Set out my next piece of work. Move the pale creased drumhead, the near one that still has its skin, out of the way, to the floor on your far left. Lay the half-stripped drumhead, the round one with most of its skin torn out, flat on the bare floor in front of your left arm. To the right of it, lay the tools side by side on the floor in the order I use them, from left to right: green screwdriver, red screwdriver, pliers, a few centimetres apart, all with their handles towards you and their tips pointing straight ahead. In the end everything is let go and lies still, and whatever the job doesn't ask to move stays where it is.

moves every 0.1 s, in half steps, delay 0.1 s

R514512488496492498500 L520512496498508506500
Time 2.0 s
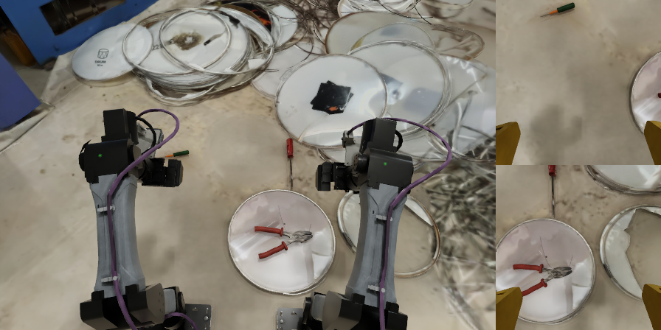C556 R560661348502589545600500496093 L445661353504589545600499493093

R527524477492484494500 L540524491496516510500
R539536467488476494500 L562534489496524514500
R539538459488468494500 L570528490500526516500
R531532461490464494500 L564518493504524514500
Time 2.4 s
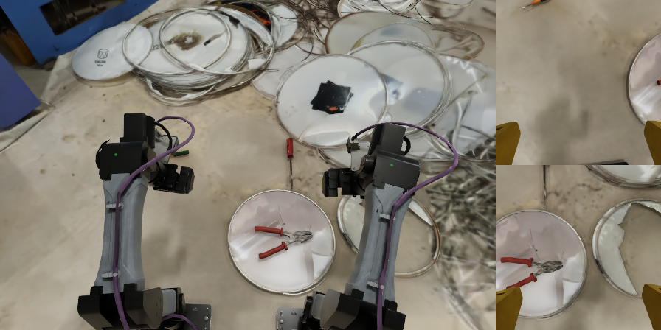C556 R566665346503591540600497499093 L453667351506592539598501482093

R527532459488460494500 L562518497504522514500
R523532457488458496500 L560524497502522514500
R523534455488458498500 L560528497500520512500
R523538451486458500500 L560532499498520512500
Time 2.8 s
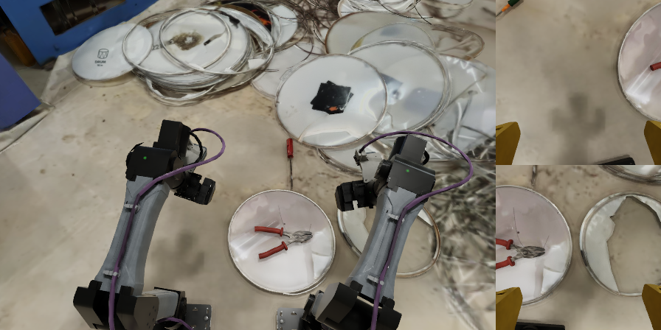C556 R573670342503593536599493512093 L463672350506593536594507467093

R521542450484456500500 L562538501494520512500
R519542452484458502500 L560542503492520512500
R519546452484458504500 L564546501492522512500
R521548452484458506500 L566544497494524512500
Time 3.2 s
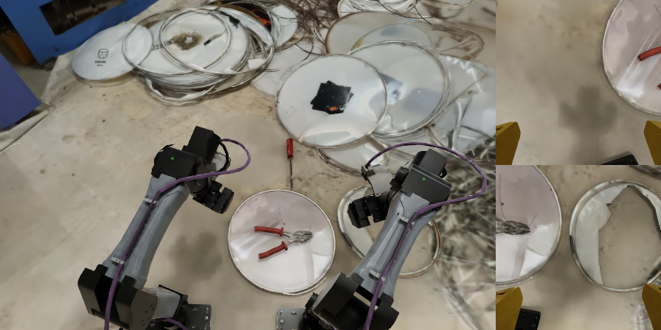C556 R582675335502595531595489529093 L476679348506595530586510451093

R521544454484458506500 L566538495496524510500
R519544456484458508500 L568538496496526510500
R519544454484456508500 L570540496496526508500
R517544454484460508500 L568540496494526508500
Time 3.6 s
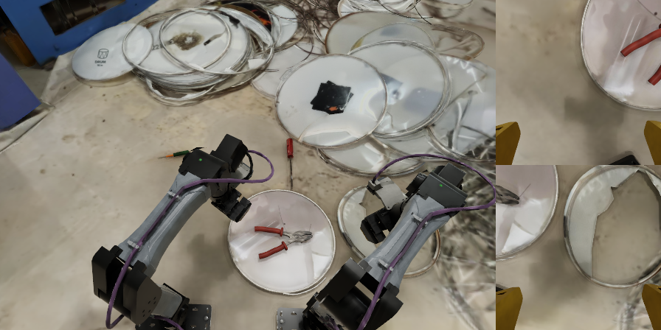C556 R589681329499597524589489545093 L487685346506597524577511437093

R517544452484460510500 L570538496494528506500
R521544452484460508500 L574536496494530506500
R523544451484460508500 L578532496496532502500
R519540454486464508500 L586526496496534500469
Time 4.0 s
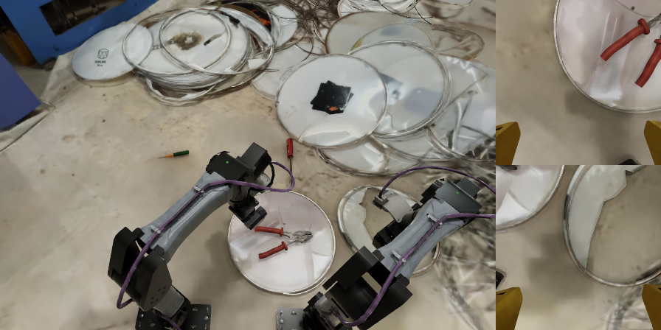C556 R595687324496598519582492557093 L497691345505598519568511428093

R515534458486466508500 L592516500498536496469
R513532464488470508500 L596510500498536492485
R503524472490478506500 L596516496496538492500
R496516480492486506500 L594524490492538494500
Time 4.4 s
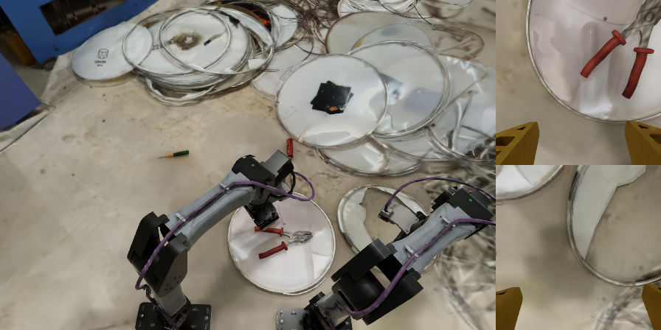C556 R600692319493599513572496570093 L510698344506599515554510416063

R488508484494490508500 L590528488492538496500
R486508486494494508500 L590530486492538496500
R486506486494496508500 L592530484490540494500
R486506486494498508500 L588528486490538494500
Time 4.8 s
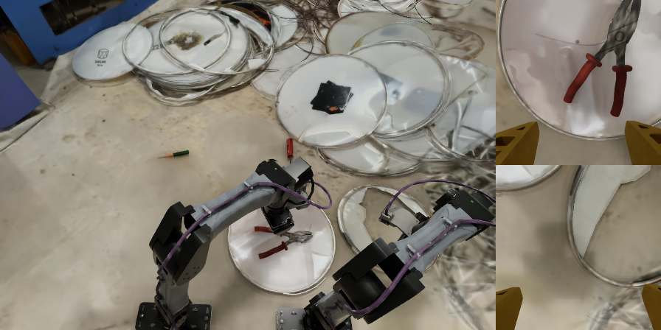C556 R601693318493599513569496573093 L521703343507599511541507409063

R486506486494498508500 L584534486490536494500
R486508486494498508500 L574538484492534494500
R486508486494498510500 L566538484492532496500
R486508486494500510500 L560532483492528496500
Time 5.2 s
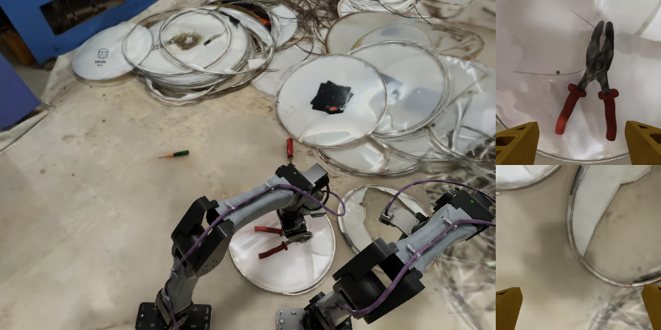C556 R601693318493599512568496573093 L532710342509599506526503403063

R486506486494500510500 L546516489494520494500
R484506488494500510500 L526514491494514496500
R484506488494500510500 L512516490494510498500
R484506488494500510500 L508520490494508498500
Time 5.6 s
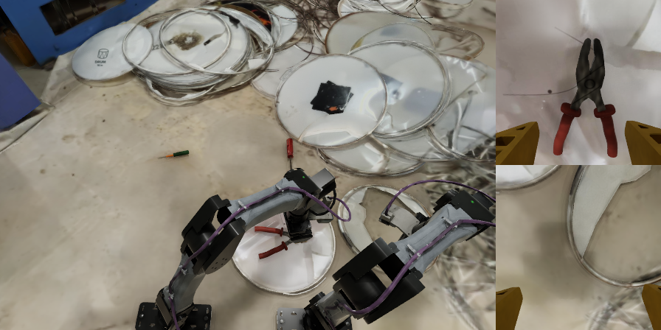C556 R601693318493599513568496573093 L538715341509599503517502401063

R484506488494500510500 L502526490494506500500
R484506488494500510500 L498532486492506504500
R484506488494500508500 L496532486492504504500
R484506488494500508500 L496530488492504504500
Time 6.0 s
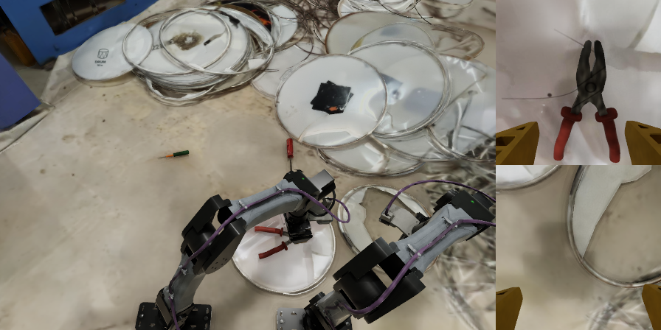C556 R601693318493599512568496573093 L538717341510599504516502401063

R486504488494500508500 L494532488492504504500
R486504488496500508500 L496526488492504504500
R488502490496500506500 L498522490492504504500
R488502490496500506500 L498518490494504504500
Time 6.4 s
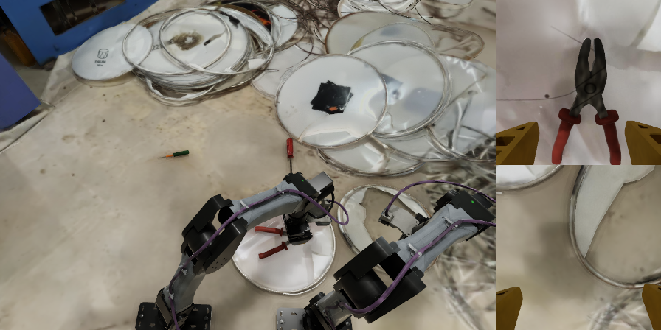C556 R601693318492599512568497573093 L538719340509599503516502401063

R488502492496498506500 L498516490494504504500
R486502492496498506500 L498516490494504502500
R488502492496498506500 L498516490494504502500
R488502492496498506500 L496516490492504504500
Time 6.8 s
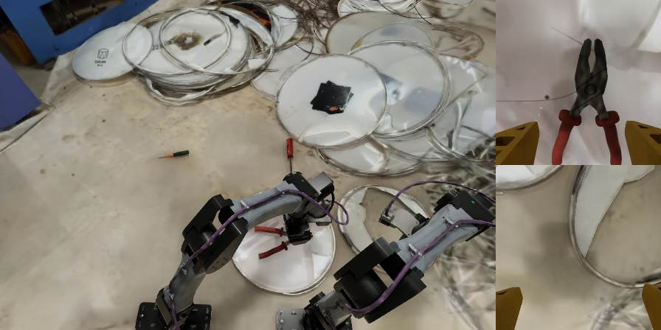C556 R601693318492599512568497573093 L538719340510599503516502401063

R488502492496498506500 L498512490492504504500
R488502492496500506500 L498512490494504504500
R486502492496500506500 L498512488494504502500
R488502492 L498510490494504502500
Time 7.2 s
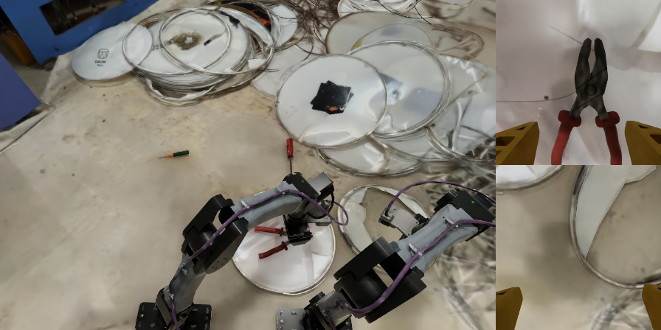C556 R601693318491599511568498573093 L538720340509600503516502401063

R490502492 L498512490494504504500
R490502494 L498510490494504504500
R490502494 L498510490494504504500
R490502494 L498510490494504504500
R490502494 L498510490494504504500
R490502494 L498510490494504504500
R492500494 L500510492494504502500
R494500496 L500504492494504500500
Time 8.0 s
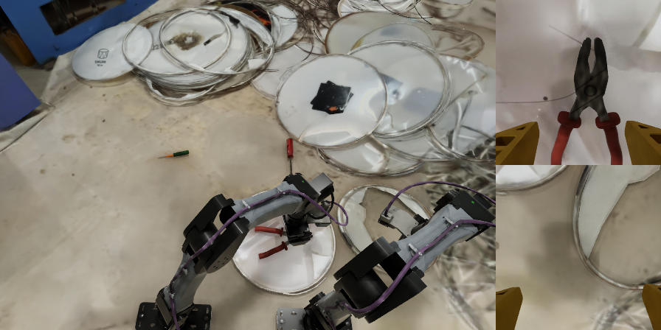C556 R600694317490599510568499573093 L538721340509600503515501401063

L500500492
L500498494
L500498494
L500498494
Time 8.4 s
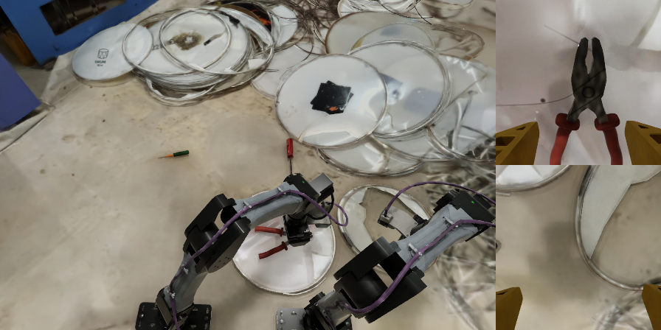C556 R599694317489599510568500573093 L538721340509600502514500401063

L500498496
L500498496
L500498496
L500498496
L500498496
L500498496
L498498496
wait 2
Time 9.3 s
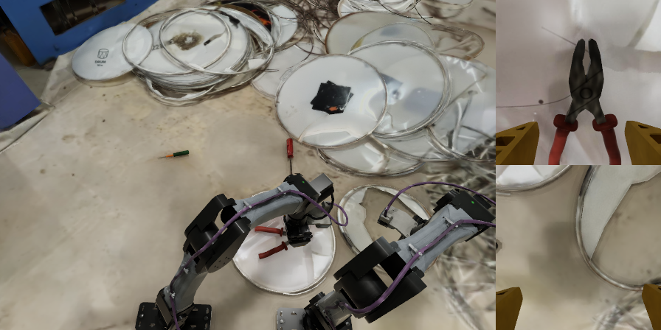C556 R599694317489599510568500573093 L538721339509600501514499401063

hold
L500522498
L502542496
L502548494
L502556494
L508550496
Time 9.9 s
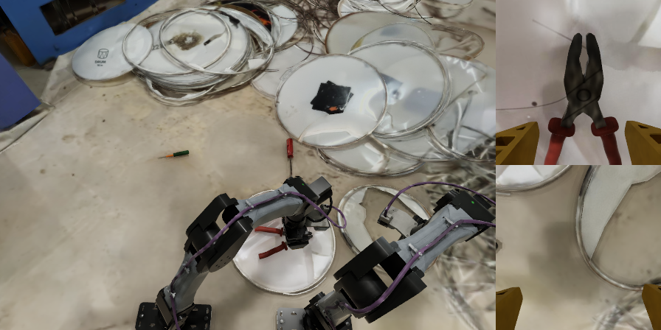C556 R599694317489599510568500573093 L537725338507600499514498401063

L512540498504498496500
L514536498504498496500
L512532498504498496500
L510528498
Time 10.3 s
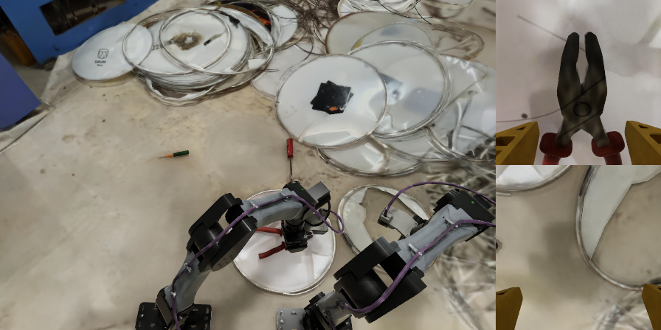C556 R599694317489599510568500573093 L537730338508600499513498401063

L508528498
L508528498
L508530496
L506526496502498498480
